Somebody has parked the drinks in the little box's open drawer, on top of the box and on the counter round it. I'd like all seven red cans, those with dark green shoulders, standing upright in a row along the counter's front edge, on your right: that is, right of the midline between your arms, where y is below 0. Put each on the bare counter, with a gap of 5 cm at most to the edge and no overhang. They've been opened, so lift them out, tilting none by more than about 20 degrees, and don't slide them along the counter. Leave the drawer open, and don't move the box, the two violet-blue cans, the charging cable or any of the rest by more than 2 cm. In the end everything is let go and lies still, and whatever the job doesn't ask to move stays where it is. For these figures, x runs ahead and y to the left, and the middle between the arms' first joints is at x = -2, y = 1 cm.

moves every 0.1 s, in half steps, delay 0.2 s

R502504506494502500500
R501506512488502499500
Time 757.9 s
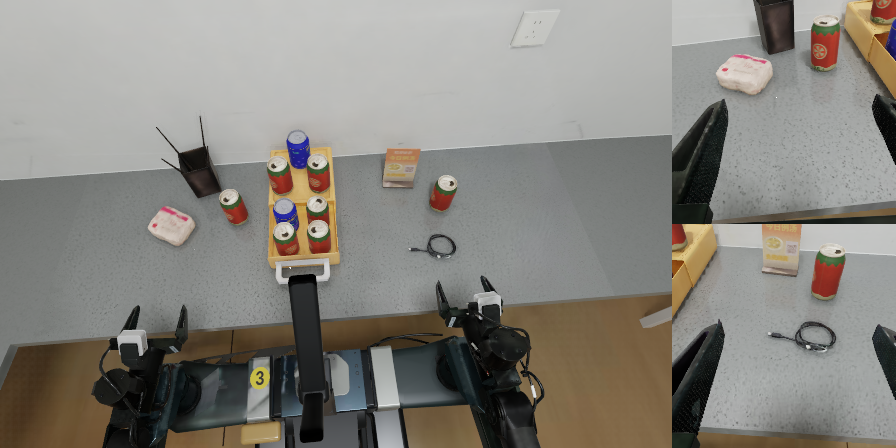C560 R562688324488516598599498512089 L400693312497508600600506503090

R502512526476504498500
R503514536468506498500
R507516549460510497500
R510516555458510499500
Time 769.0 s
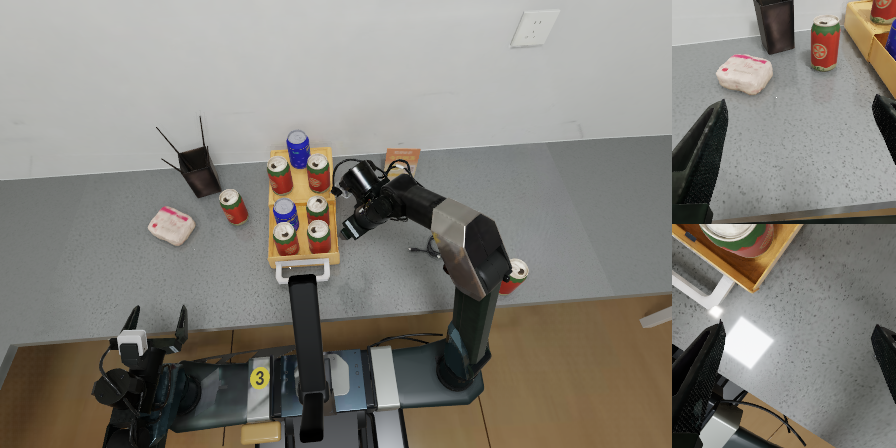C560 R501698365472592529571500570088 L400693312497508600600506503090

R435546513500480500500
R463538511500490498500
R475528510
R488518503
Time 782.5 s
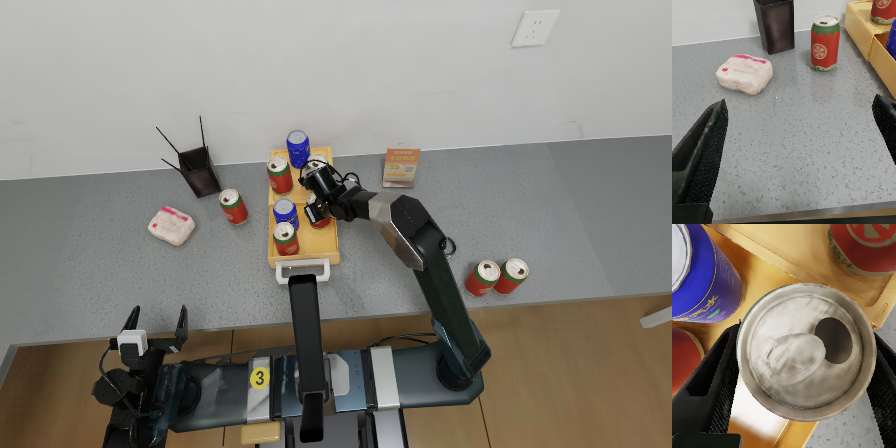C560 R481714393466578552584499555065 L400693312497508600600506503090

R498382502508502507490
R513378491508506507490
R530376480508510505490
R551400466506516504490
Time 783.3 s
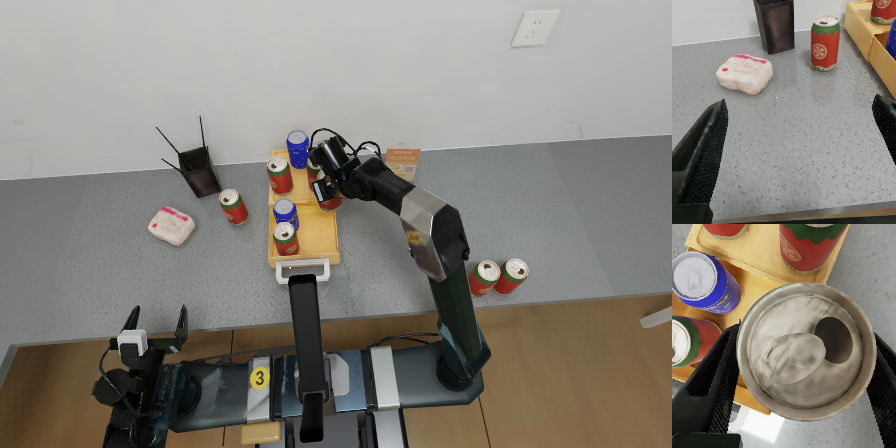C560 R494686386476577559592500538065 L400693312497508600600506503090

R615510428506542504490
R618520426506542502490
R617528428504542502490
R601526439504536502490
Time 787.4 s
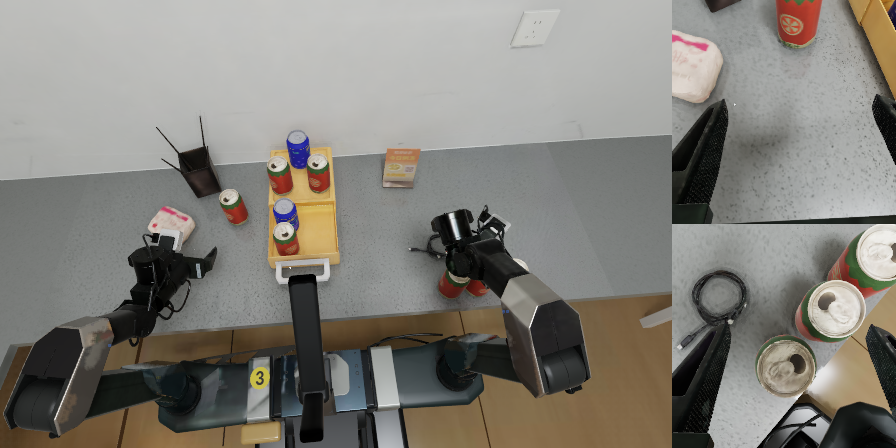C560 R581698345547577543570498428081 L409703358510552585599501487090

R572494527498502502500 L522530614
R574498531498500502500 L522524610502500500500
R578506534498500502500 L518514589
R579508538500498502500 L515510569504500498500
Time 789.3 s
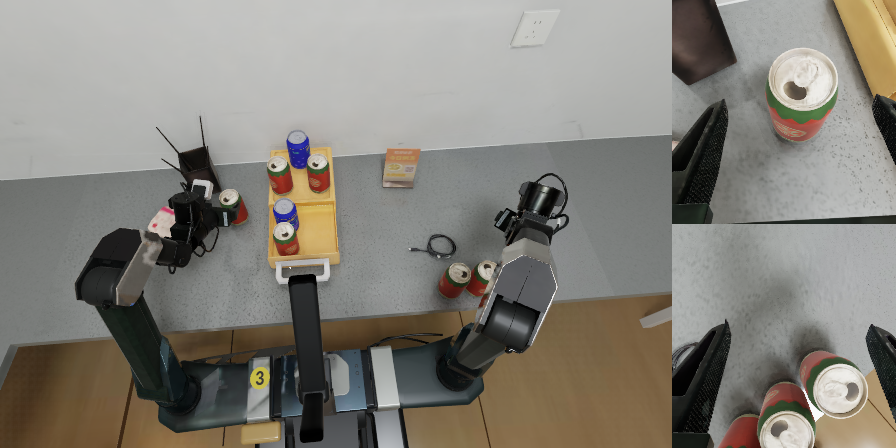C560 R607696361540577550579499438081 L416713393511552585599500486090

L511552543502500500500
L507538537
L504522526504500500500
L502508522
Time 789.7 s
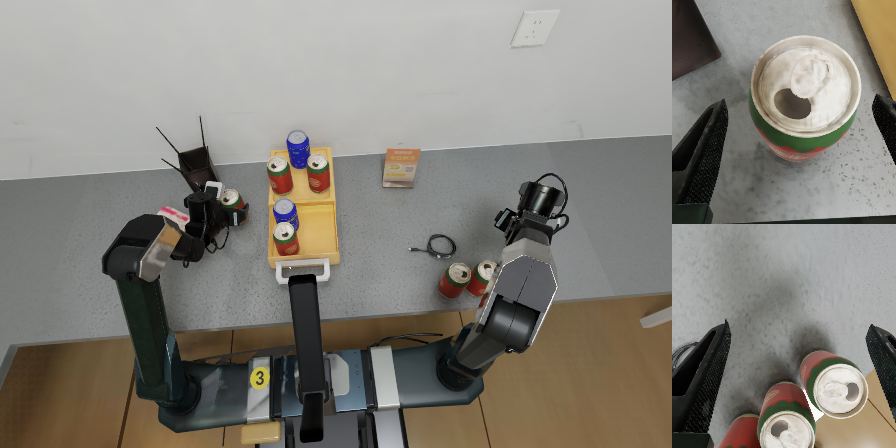C560 R607696361540577550579499438081 L418724400511553584599501487090

L501504510
L502500504
hold
hold
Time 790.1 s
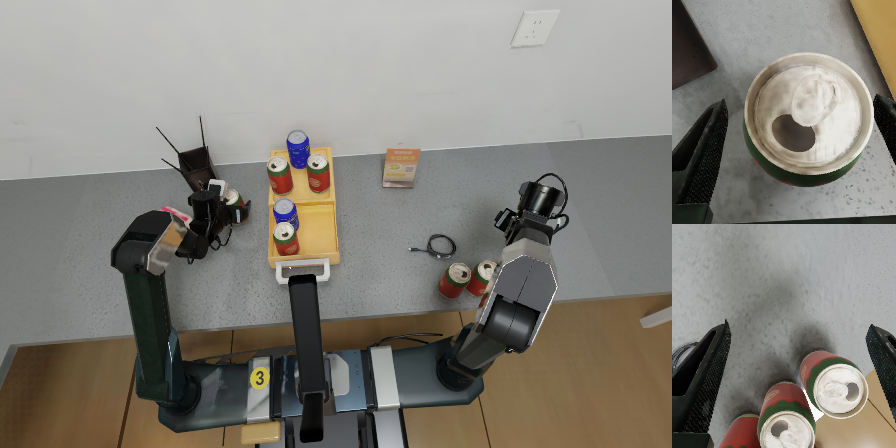C560 R607696361540577550579499438081 L418725403511551586599501487090

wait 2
L500500500500500500460
L500498500500500500460
L500498500500500500460
L500496500500500500460
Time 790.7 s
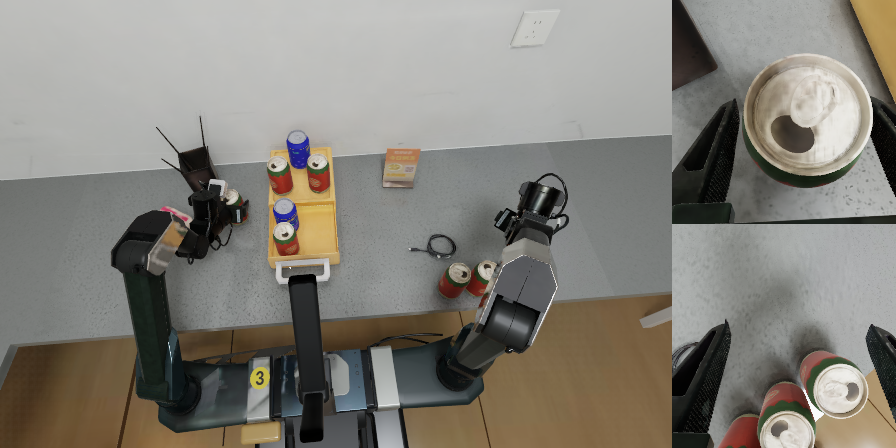C560 R607696361540577550579499438081 L418725403511551586599501487064

L500474502504500498460
L502452504506500498460
L512412497510504499490
L527374494514510497490
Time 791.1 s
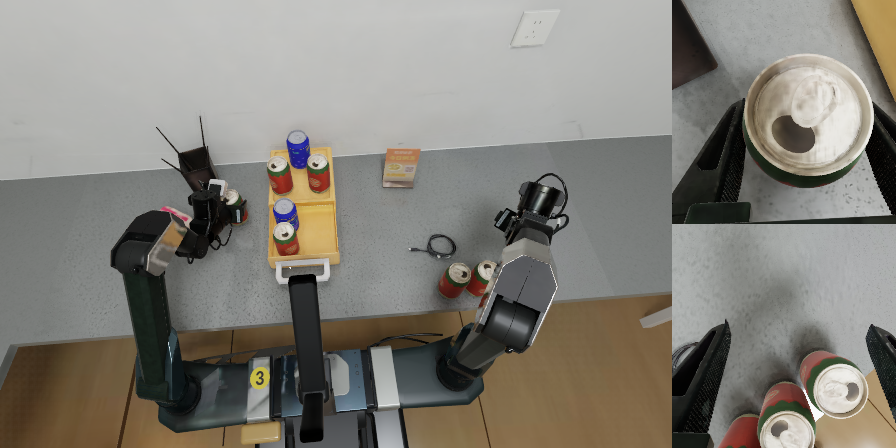C560 R607696361540577550579499438081 L418724402511552584599501487065

L547356481512518497490
L562358470508526499490
L579372462506532498490
L587382458506532498490
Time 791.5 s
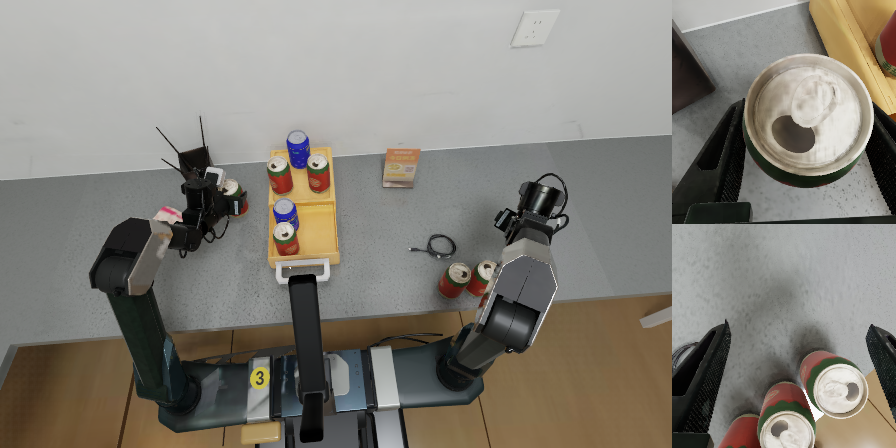C560 R607696361540577550579499438081 L426703398521551584597500476065

L602410453502534498490
L612430452502534498490
L624460451502536500490
L630478451500538500490
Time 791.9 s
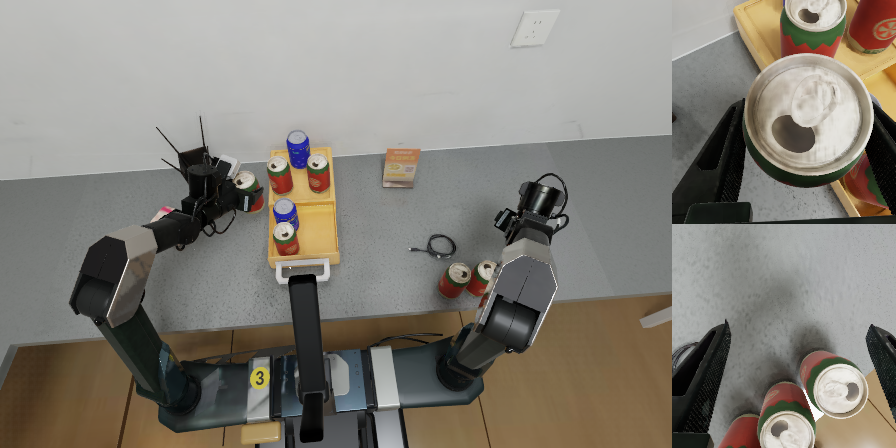C560 R607696361540577550579499438081 L445688389539552576589500455065

L636494452500540498490
L640502456502542498490
L638512452502540498490
L634518447502536498490
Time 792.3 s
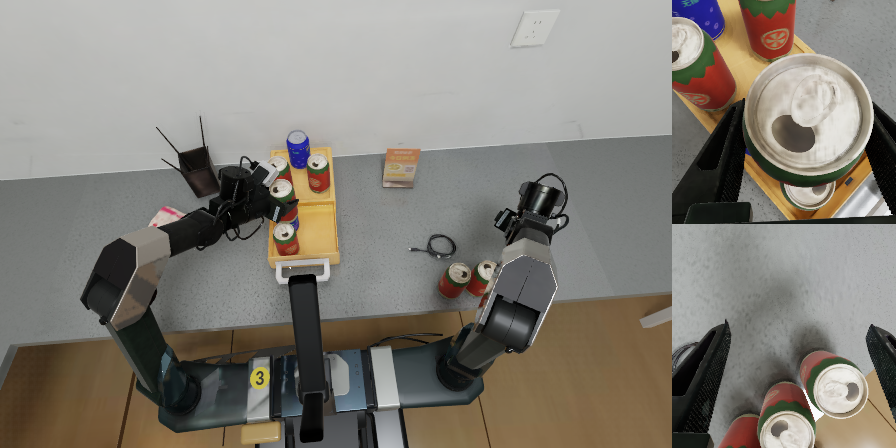C560 R607696361540577550579499438081 L471688380557553562574499433065

L633524441502532498490
L631526441502528498490
L629530441502526498490
L627532441502524496490
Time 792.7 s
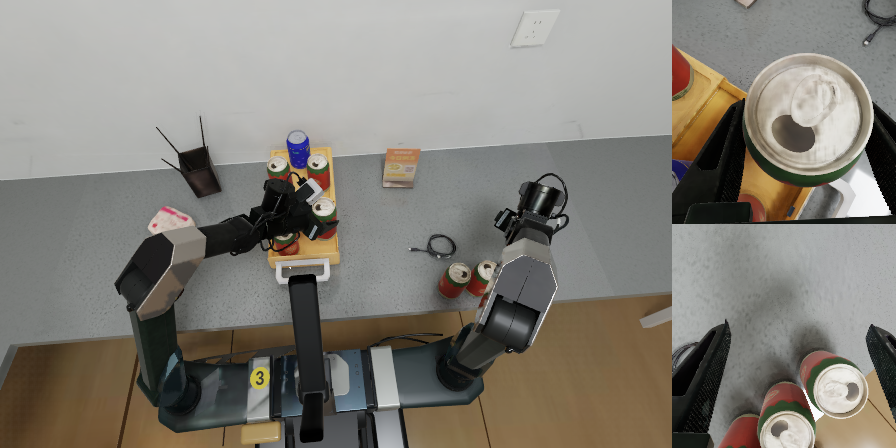C560 R607696361540577550579499438081 L496695369569555548558499418065

L625536441502522496490
L623538441502520496490
L623540441502520496490
L623540439502520496490
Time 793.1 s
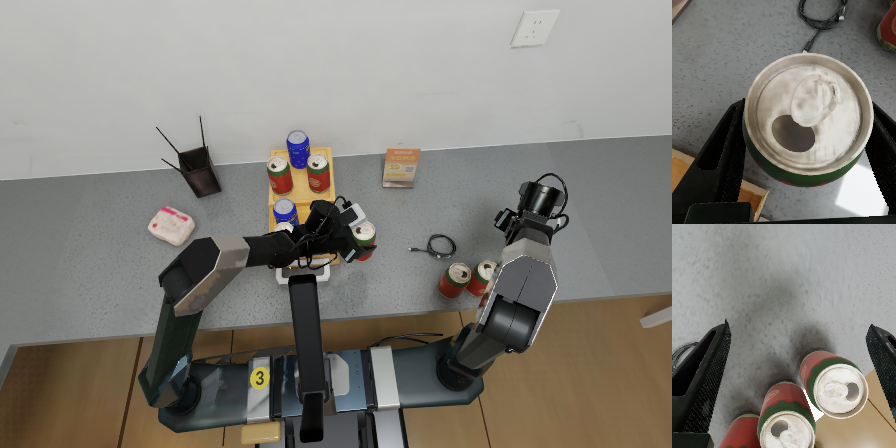C560 R607696361540577550579499438081 L520705357575555537544500410065

L621544441502518496490
L621548441502518496490
L604542453502516496490
L587532464502512494490
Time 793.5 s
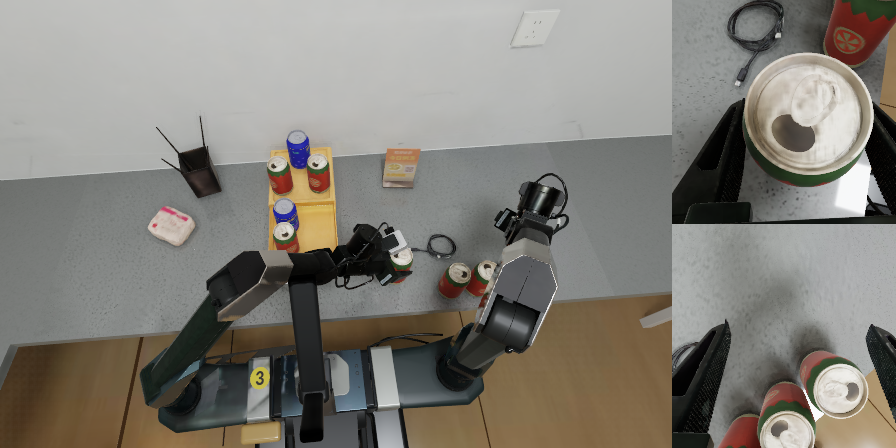C560 R607696361540577550579499438081 L543716345579555527532500405065

L553522484503506492490
L530516496503504492490
L514510503503502492490
L508504505503500492490
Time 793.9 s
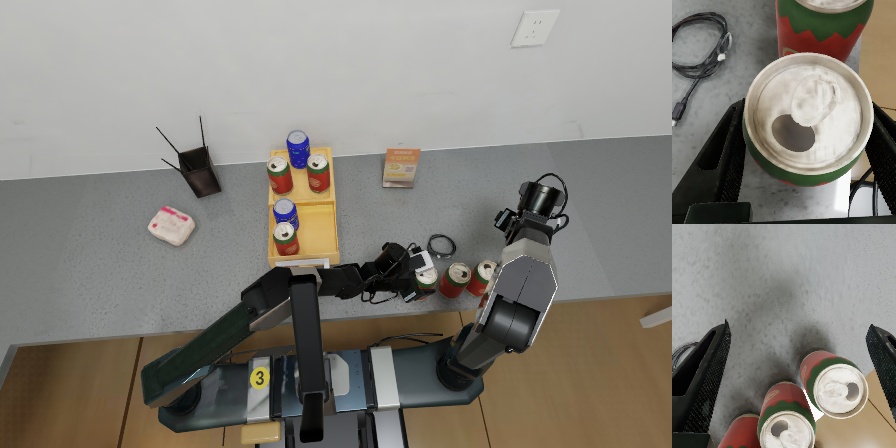C560 R607696361540577550579499438081 L554724340581554523527500404065

L502502502
hold
hold
hold
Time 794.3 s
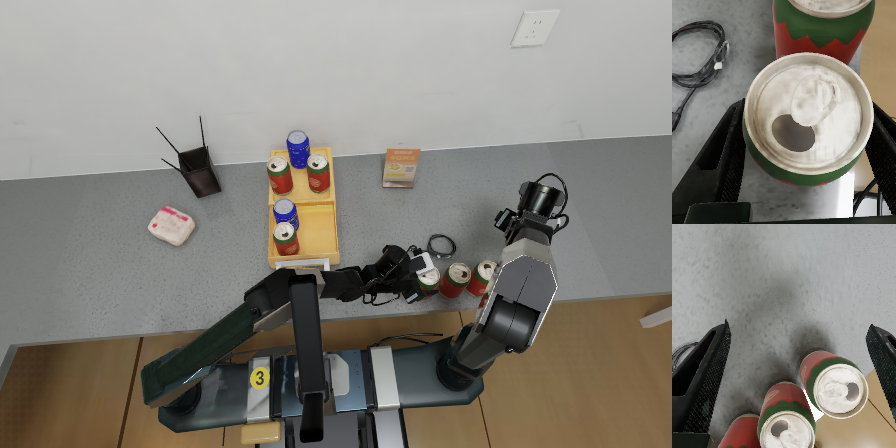C560 R607696361540577550579499438081 L555725340583550524527500404065

L500500502500500500518
L500498502500500500518
L492476499500500498515
L484456499
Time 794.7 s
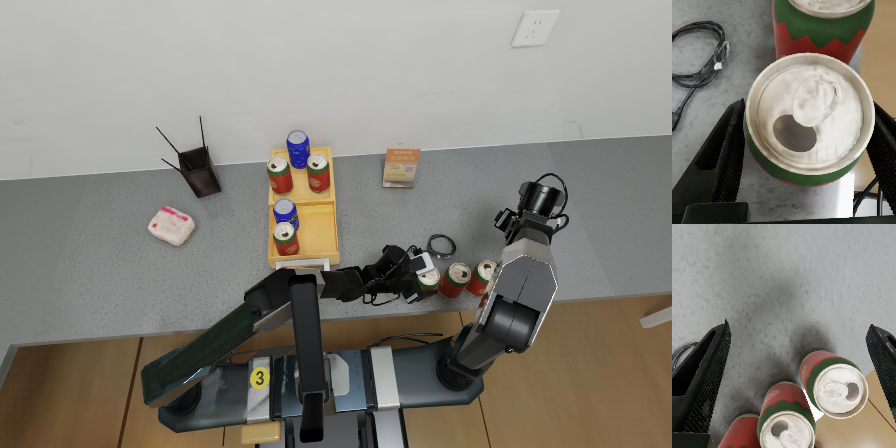C560 R607696361540577550579499438081 L555725340583550523527500404079

L462420497502498494500
L446398494505498492500
L420398498502496496500
L403410507500494500500
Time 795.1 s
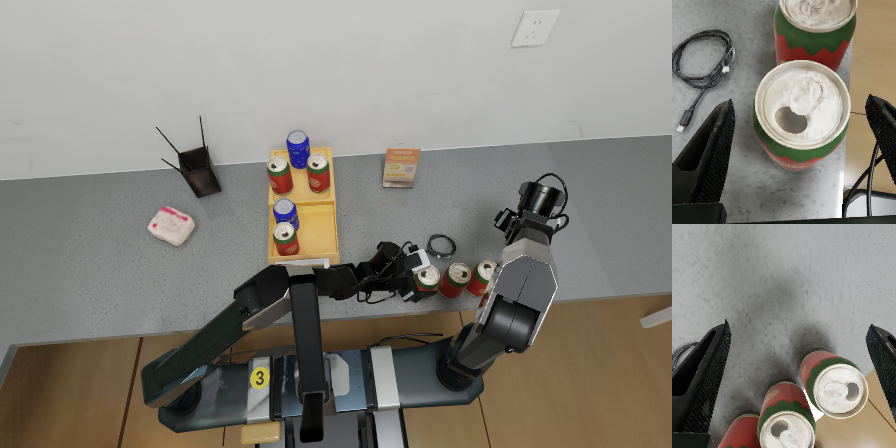C560 R607696361540577550579499438081 L549713339584548524527500404081

L385432532500486504507
L378444549498482506507
L373460565497478508500
L374466573497476508500
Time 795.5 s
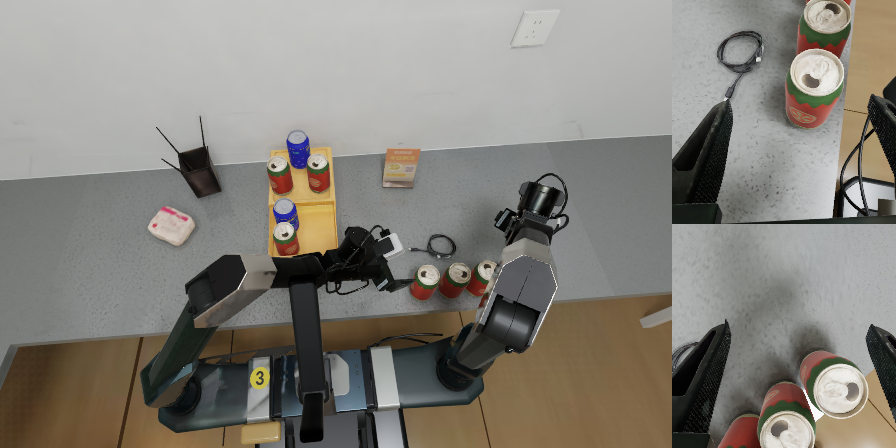C560 R607696361540577550579499438081 L529698343582549529534500406087

L376474577497476508500
L376476579497476508500
L376478581498474506500
L378478581496472506500
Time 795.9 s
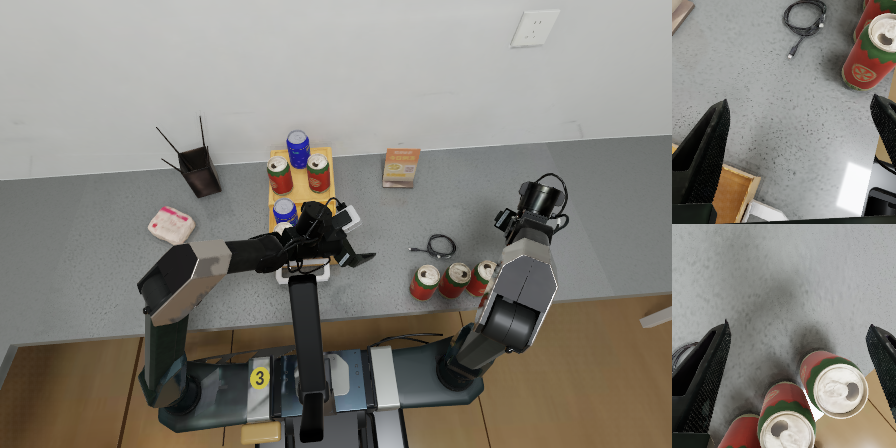C560 R607696361540577550579499438081 L505692357574554541548501412087

L376478581496472506500
L378476579498470506500
L376474579500466504500
L376478577498462502500
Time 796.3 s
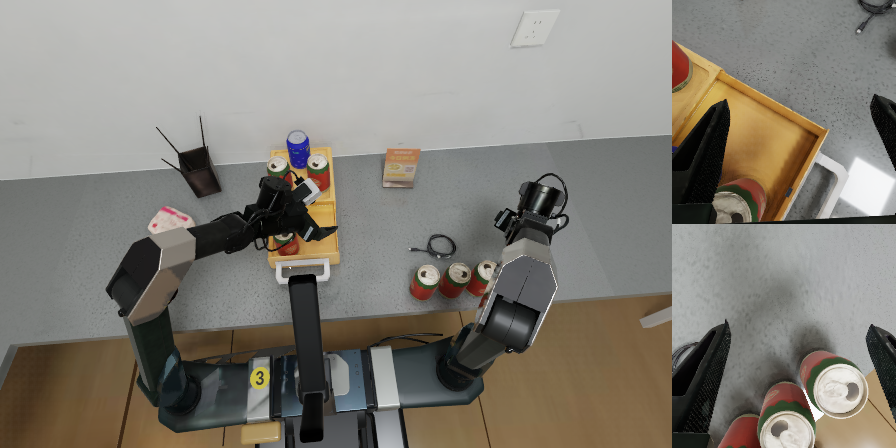C560 R607696361540577550579499438081 L482689372563558551563500423087

L378488581496462502500
L382494586498464504500
L405506587498470502500
L430520585498474500500
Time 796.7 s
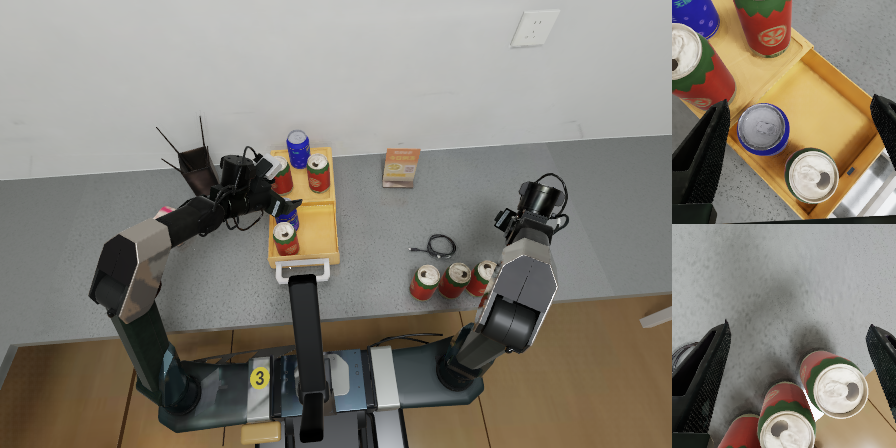C560 R607696361540577550579499438081 L459685388549559564579501439087

L463526572500480498500
L486522559502484498500
L499510542504492498500
L506502529
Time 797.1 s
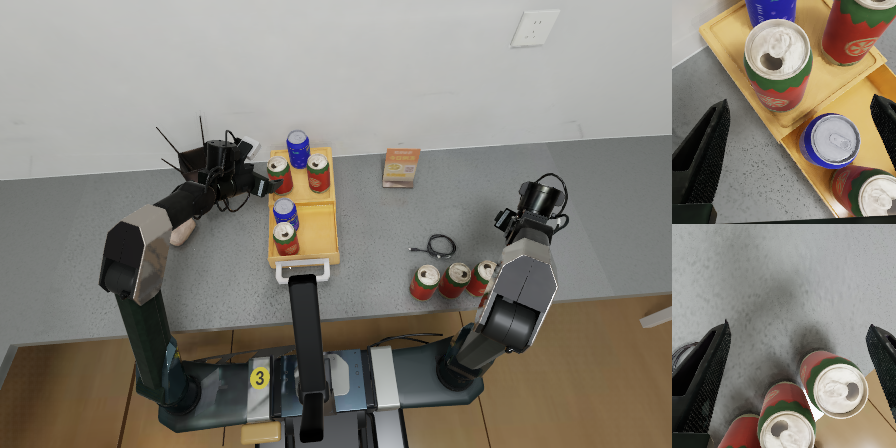C560 R607696361540577550579499438081 L450689401539559570587500451087

L503500516
L499498508
hold
hold
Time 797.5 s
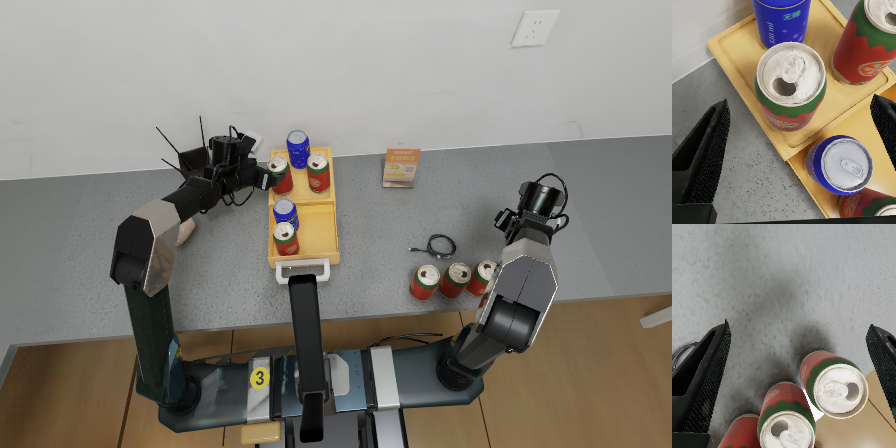C560 R607696361540577550579499438081 L451689405539558572588500452087

hold
L501526510
L505552518496498502500
L510574531494498504500
L515578539
L517558539500500500500
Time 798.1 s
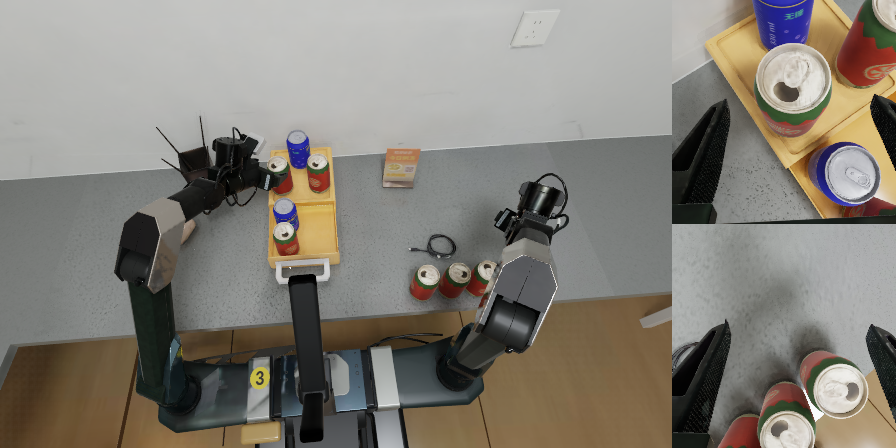C560 R607696361540577550579499438081 L452697408538559571588500452087

L516538533
L512520525504500498500
L509506519506500498500
L505500508
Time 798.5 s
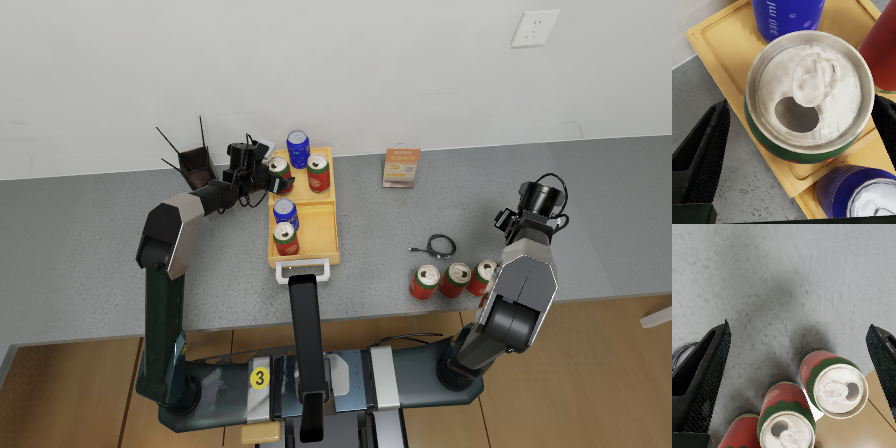C560 R607696361540577550579499438081 L455706415538559571588500452087

L504498504
hold
hold
hold
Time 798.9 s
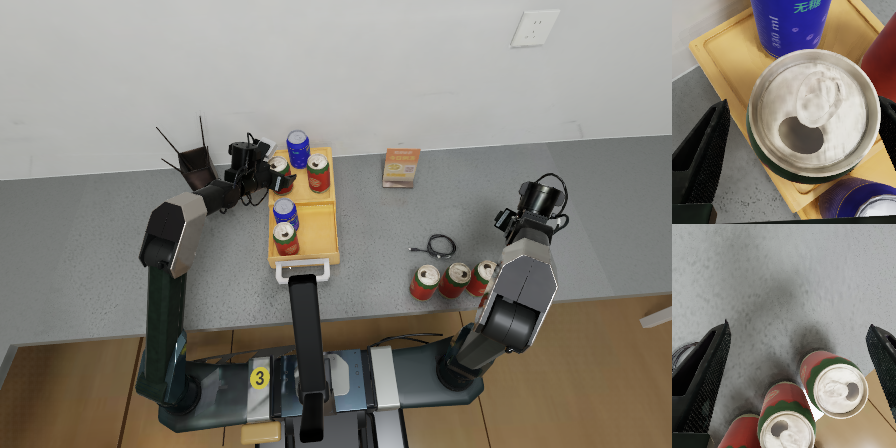C560 R607696361540577550579499438081 L455706416539558572588501452087

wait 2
L500498500500500500460
L500498500500500500460
L500498500500500500460
L500496500500500500460
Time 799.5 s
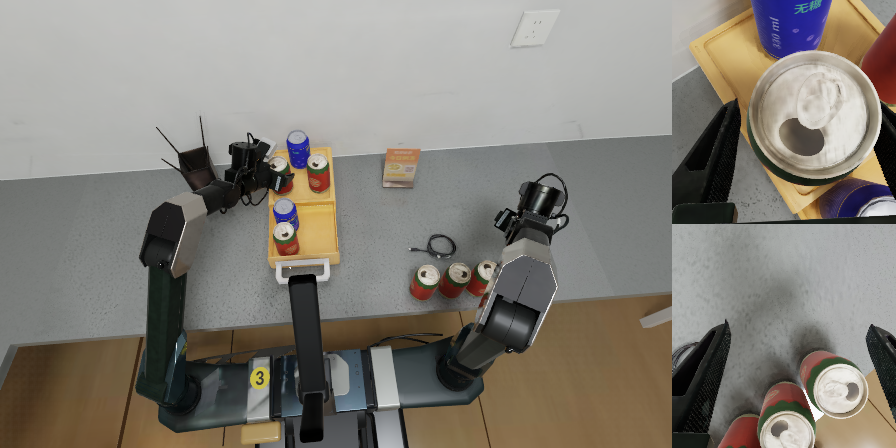C560 R607696361540577550579499438081 L455706416539558572588501452065

L500478502502500498460
L500462502504500498460
L504428500
L508390499506502496490
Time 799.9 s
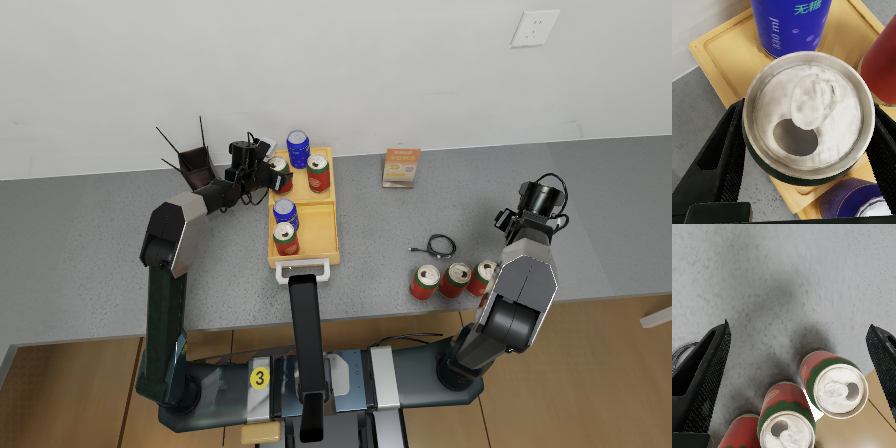C560 R607696361540577550579499438081 L455705416538559571588500452065

L519370481510508495490
L529376460510514495490
L554410422506528496490
L572434397504540498490
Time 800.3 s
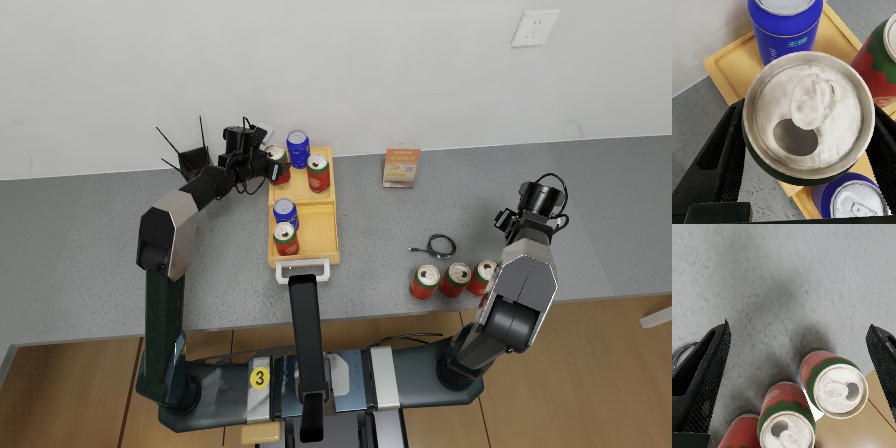C560 R607696361540577550579499438081 L457688412541559570586500449065

L593474380500544500490
L601502381498542500490
L610528388498540500490
L612542396500538500490
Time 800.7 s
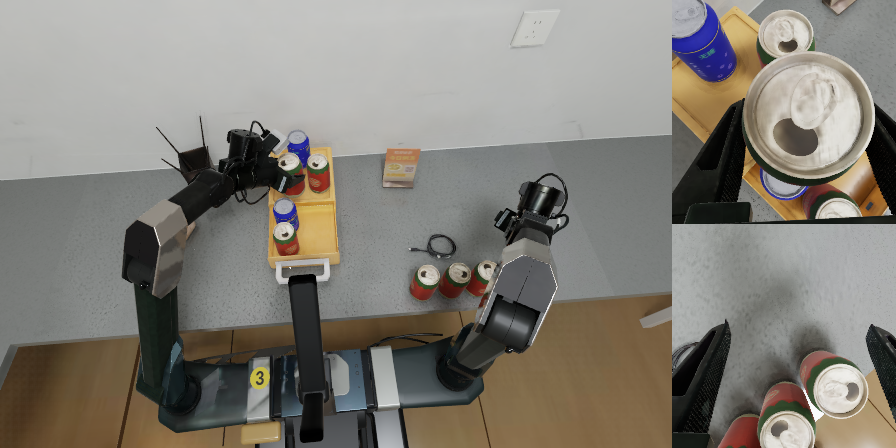C560 R607696361540577550579499438081 L473684391558559556569500428065

L611546402500532498490
L611548406500524498490
L611550408502520498490
L611554406500520498490
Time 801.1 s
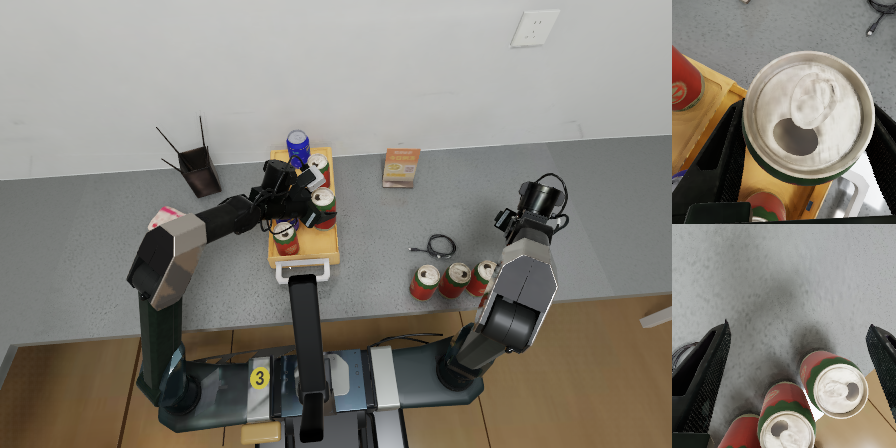C560 R607696361540577550579499438081 L494694373568560542553500415065

L609554406500522500490
L607554407500522500490
L607556411500520498490
L607558411500518498490
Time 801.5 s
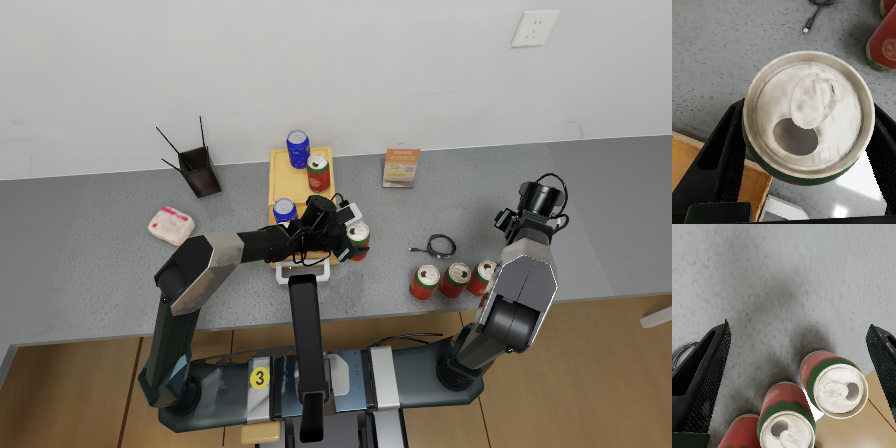C560 R607696361540577550579499438081 L515706355572561532541500409065

L594556427502516496490
L581550440502512494490
L550540468502506494490
L529534486502504494490
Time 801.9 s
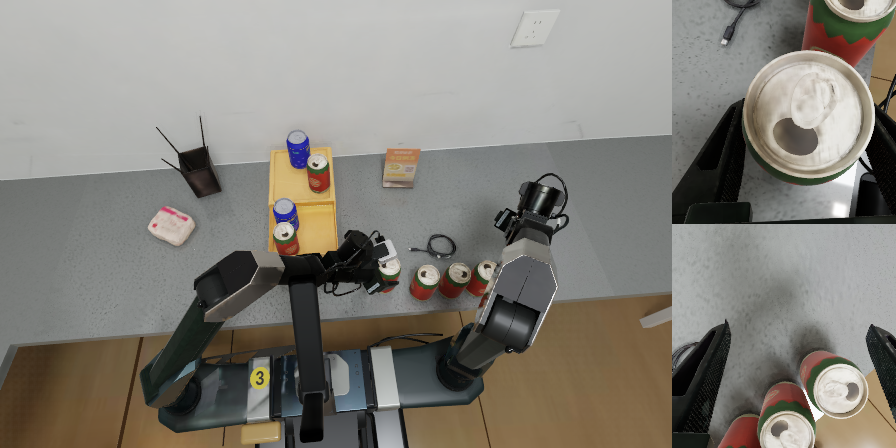C560 R607696361540577550579499438081 L532720341575562525531500405065

L514518497502502494490
L508510501502500494490
L504502502
hold
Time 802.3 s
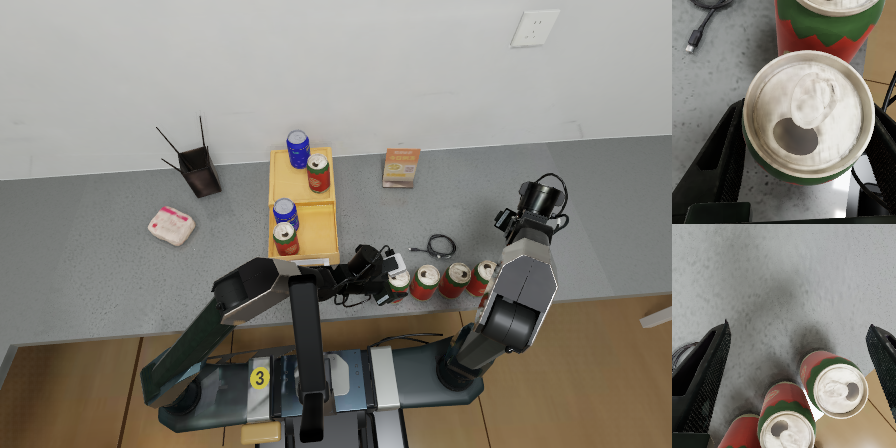C560 R607696361540577550579499438081 L536725339577559525530500405065

hold
hold
L500498498500500500518
L500498500500500500518
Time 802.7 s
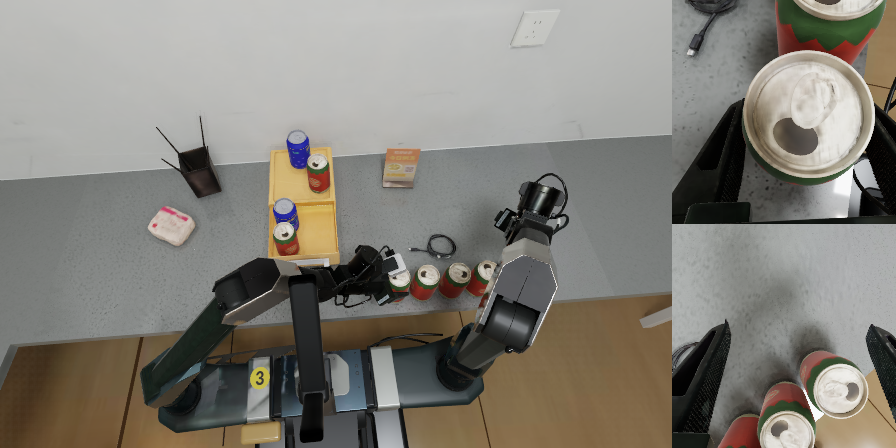C560 R607696361540577550579499438081 L536725339577558525530500405065

L492478499502500496515
L484456497
L464420493502498494500
L449398490503498492500
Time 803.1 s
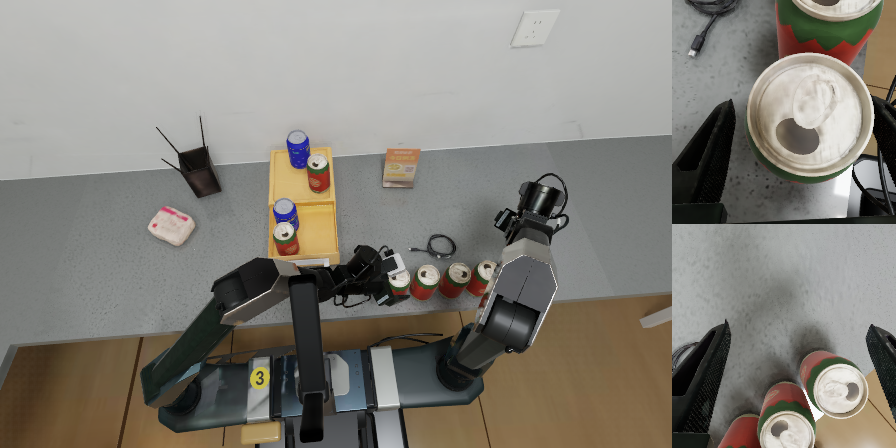C560 R607696361540577550579499438081 L535722339578557525531501405081

L428404495502496496500
L416418502500492500500
L409438532498482502508
L410446556498476502508
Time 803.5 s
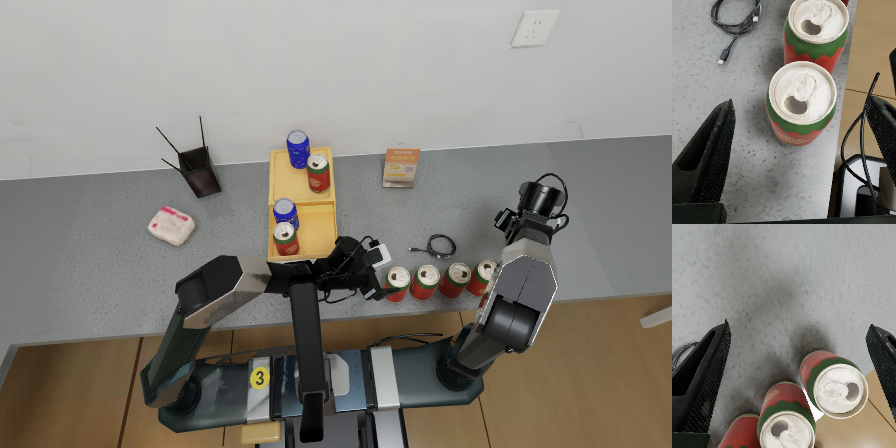C560 R607696361540577550579499438081 L523704338579554528533501405081

L408456584500468500500
L407464598500462500500
L410472608502458498500
L414476610502458498500
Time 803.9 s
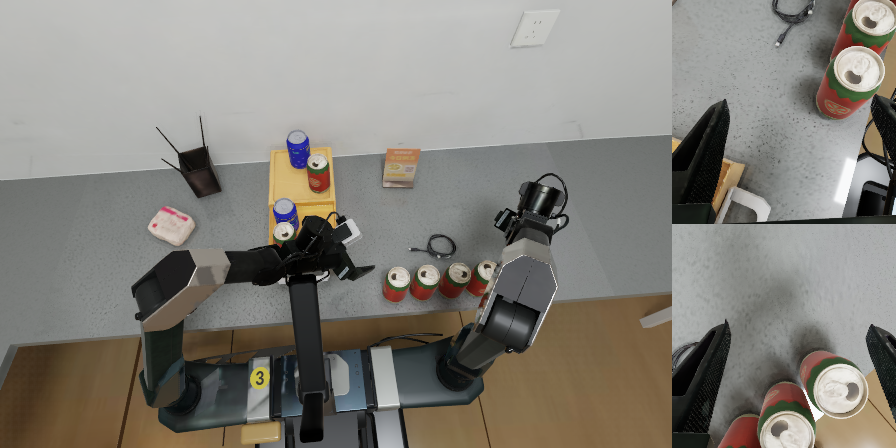C560 R607696361540577550579499438081 L506694352572554543551501414088

L416476614502458496500
L417476616504456496500
L419482619504456498500
L425492619502460498500
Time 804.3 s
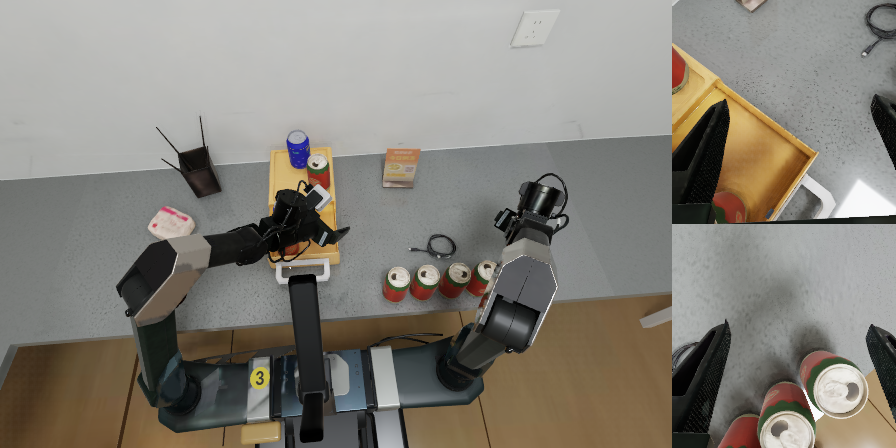C560 R607696361540577550579499438081 L489689374557551564574501433088

L442504612504464496500
L456510605508466497500
L478512583508476497500
L493512566508484495500
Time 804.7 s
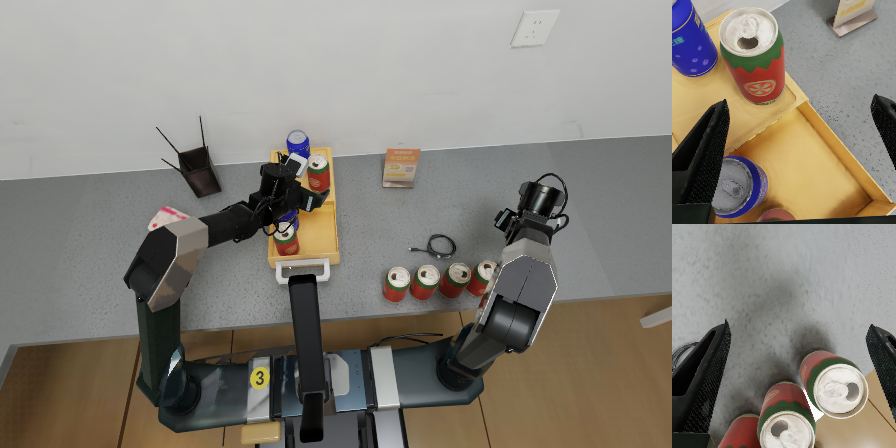C560 R607696361540577550579499438081 L478688395540547579589501454088

L501504542506492496500
L506500529
L503498514
L500498506
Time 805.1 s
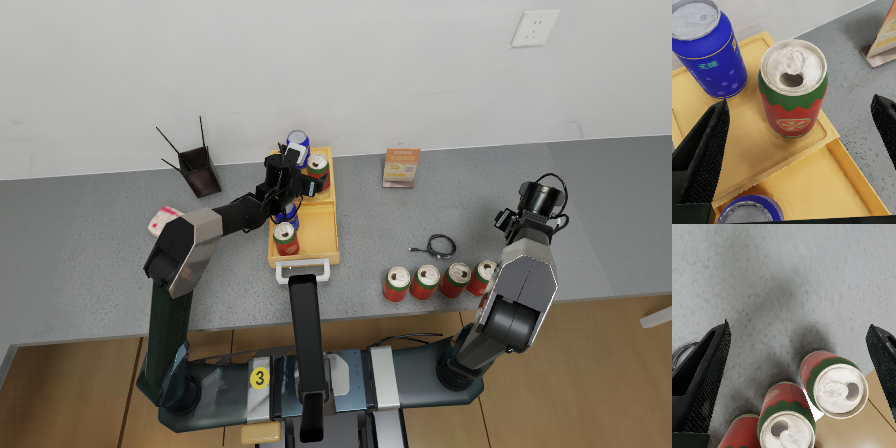C560 R607696361540577550579499438081 L478690405536543583592501460088

hold
hold
hold
hold
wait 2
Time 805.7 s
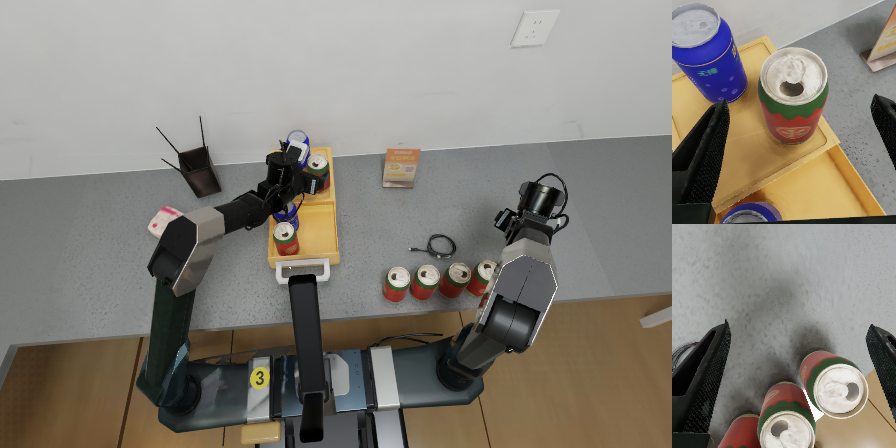C560 R607696361540577550579499438081 L478690405536543583592501460088

L501528512
L506554525496500502500
L513574539
L521578548
L519554545500500500500
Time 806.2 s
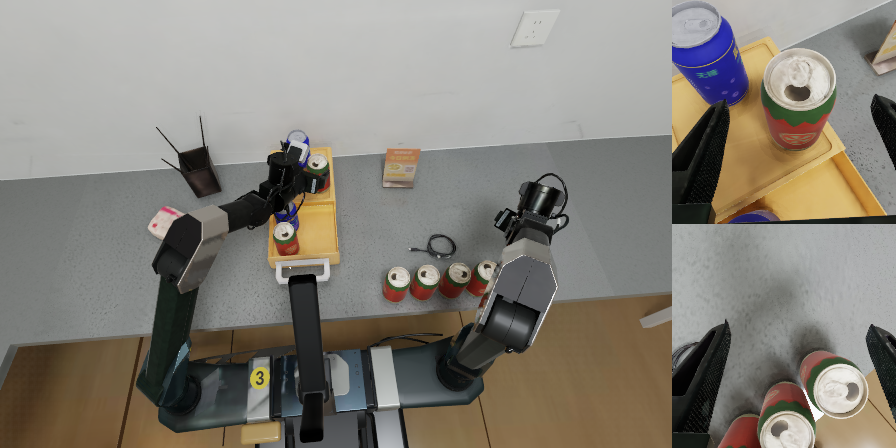C560 R607696361540577550579499438081 L479696410535544583592501461088

L515536537
L512518525504500498500
L511502519
L507500509
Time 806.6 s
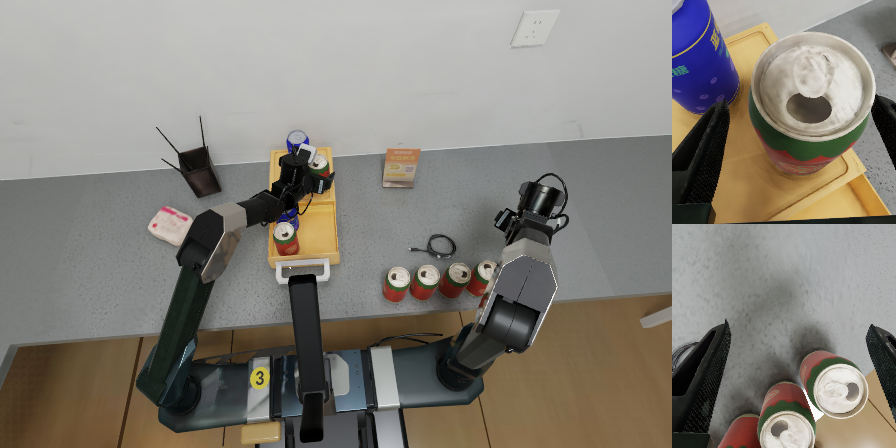C560 R607696361540577550579499438081 L482705417534544583592501461088

L504498504
hold
hold
hold
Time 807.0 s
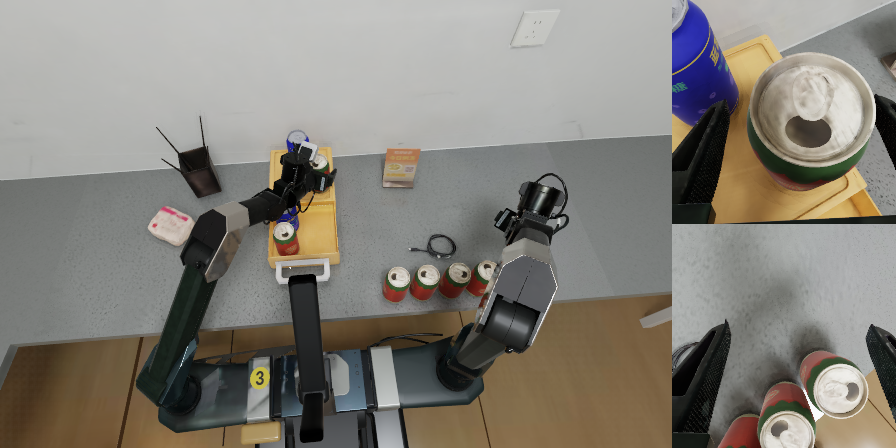C560 R607696361540577550579499438081 L483704418535542584592500462088

hold
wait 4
L500500500500502498460
L500498500500502498460
L498498500500500500460
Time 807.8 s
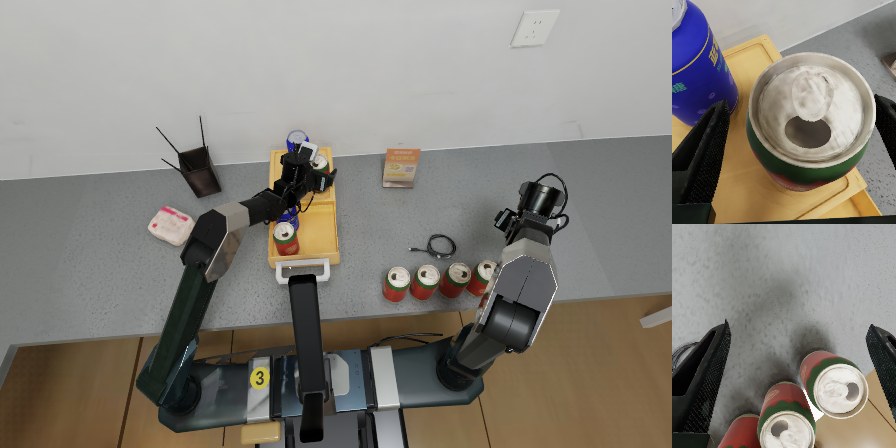C560 R607696361540577550579499438081 L483704418536543583592500461075

L498496500500498500460
L500478500502500498460
L500462500504500498460
L505430486504504496490
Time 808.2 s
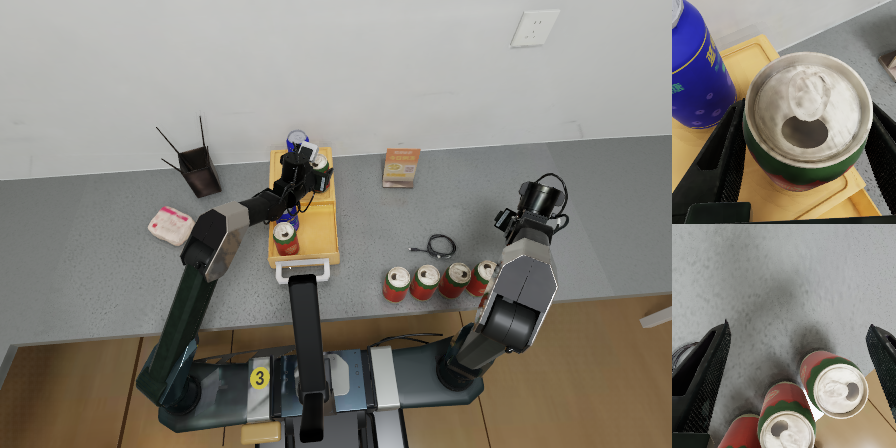C560 R607696361540577550579499438081 L483704418536543583592500461064

L508400473506508494490
L522384439509520493490
L539392407509530493490
L547428377506536496490
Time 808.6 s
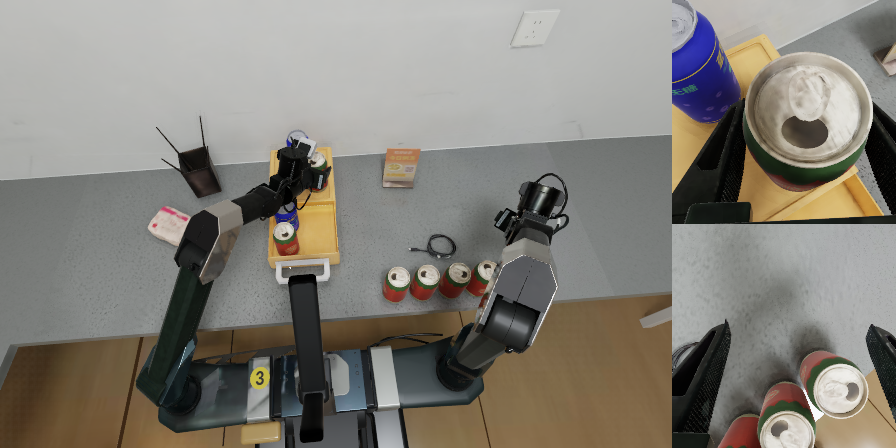C560 R607696361540577550579499438081 L483694413540544581590500456064

L546454365504538498490
L550482359500538498490
L554498360500538498490
L560524364500538500490
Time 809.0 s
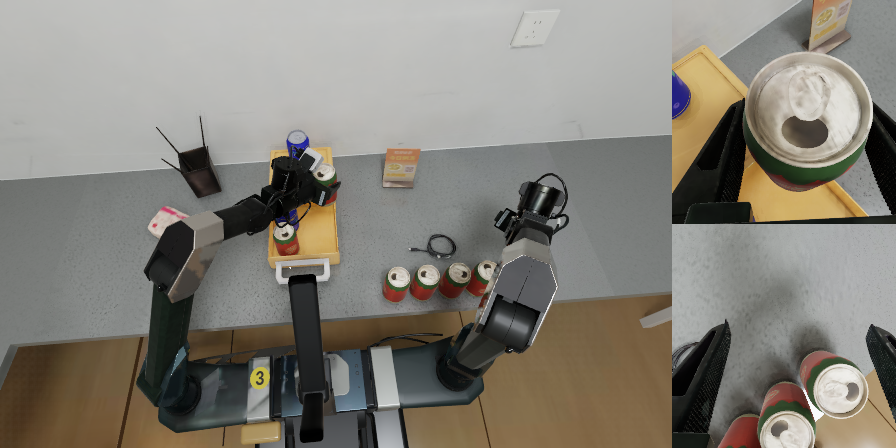C560 R607696361540577550579499438081 L492687389558544568576500435064

L562542368498536500490
L563558374498534500490
L565566380500534498490
L566574386500532498490
